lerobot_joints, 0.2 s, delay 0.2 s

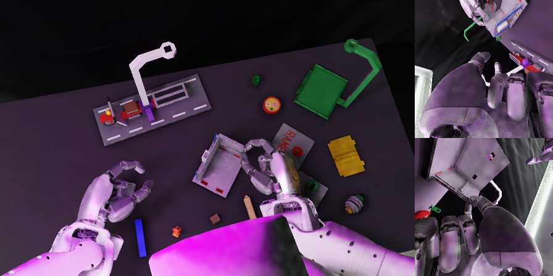R joints 10 -39 37 100 -94 -59 -13, 416 -110 93, 69 65 -32, -68 73 0, 4, tips -43 -88 194, -42 -98 194, -28 -77 98, -6 -78 91, 12 -85 82. L joints 111 -68 -60 124 -35 -48 10, 381 128 178, 25 -86 -45, 90 38 -23, 25, tips -46 80 195, -45 112 195, -26 79 99, -6 81 93, 13 87 83. Camera 172 34 1059, 29 -6 -96, -21 -98 0
{"right_j1.pos": 10.2, "right_j2.pos": -39.1, "right_j3.pos": 37.0, "right_j4.pos": 100.1, "right_j5.pos": -94.0, "right_j6.pos": -58.6, "right_j7.pos": -12.5, "right_grip.pos": 5, "right_thumb_x.pos": -42.6, "right_thumb_y.pos": -87.7, "right_thumb_z.pos": 194.4, "right_index_x.pos": -42.2, "right_index_y.pos": -97.7, "right_index_z.pos": 193.5, "right_middle_x.pos": -28.0, "right_middle_y.pos": -77.2, "right_middle_z.pos": 98.1, "right_ring_x.pos": -6.4, "right_ring_y.pos": -77.7, "right_ring_z.pos": 91.5, "right_little_x.pos": 12.3, "right_little_y.pos": -84.8, "right_little_z.pos": 81.8, "left_j1.pos": 110.5, "left_j2.pos": -67.7, "left_j3.pos": -59.6, "left_j4.pos": 123.5, "left_j5.pos": -35.5, "left_j6.pos": -48.0, "left_j7.pos": 9.6, "left_grip.pos": 26, "left_thumb_x.pos": -46.0, "left_thumb_y.pos": 79.9, "left_thumb_z.pos": 195.3, "left_index_x.pos": -45.4, "left_index_y.pos": 112.1, "left_index_z.pos": 194.8, "left_middle_x.pos": -26.2, "left_middle_y.pos": 79.1, "left_middle_z.pos": 99.1, "left_ring_x.pos": -6.0, "left_ring_y.pos": 81.3, "left_ring_z.pos": 93.4, "left_little_x.pos": 12.8, "left_little_y.pos": 86.6, "left_little_z.pos": 83.1}

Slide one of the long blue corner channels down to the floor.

{"right_j1.pos": 10.2, "right_j2.pos": -39.1, "right_j3.pos": 37.0, "right_j4.pos": 100.1, "right_j5.pos": -94.0, "right_j6.pos": -58.6, "right_j7.pos": -12.5, "right_grip.pos": 0, "right_thumb_x.pos": -42.8, "right_thumb_y.pos": -87.3, "right_thumb_z.pos": 194.6, "right_index_x.pos": -42.2, "right_index_y.pos": -97.8, "right_index_z.pos": 193.6, "right_middle_x.pos": -28.0, "right_middle_y.pos": -77.2, "right_middle_z.pos": 98.1, "right_ring_x.pos": -6.4, "right_ring_y.pos": -77.7, "right_ring_z.pos": 91.5, "right_little_x.pos": 12.3, "right_little_y.pos": -84.8, "right_little_z.pos": 81.8, "left_j1.pos": 126.8, "left_j2.pos": -104.4, "left_j3.pos": -63.2, "left_j4.pos": 122.1, "left_j5.pos": -93.5, "left_j6.pos": -10.9, "left_j7.pos": 6.9, "left_grip.pos": 34, "left_thumb_x.pos": -47.1, "left_thumb_y.pos": 77.6, "left_thumb_z.pos": 196.1, "left_index_x.pos": -46.1, "left_index_y.pos": 114.3, "left_index_z.pos": 195.6, "left_middle_x.pos": -26.2, "left_middle_y.pos": 79.1, "left_middle_z.pos": 99.1, "left_ring_x.pos": -6.0, "left_ring_y.pos": 81.3, "left_ring_z.pos": 93.4, "left_little_x.pos": 12.8, "left_little_y.pos": 86.6, "left_little_z.pos": 83.1}
